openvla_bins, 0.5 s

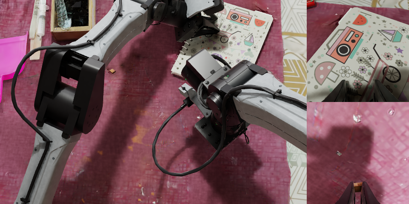R 139 67 831, 5 37 93, 77 -60 19, 10. L 137 -181 940, 84 12 52, 9 93 -36, 30. Camera 840, -6 -36 -93

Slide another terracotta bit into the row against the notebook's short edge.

130 107 138 126 101 64 0 128 128 128 128 128 128 75
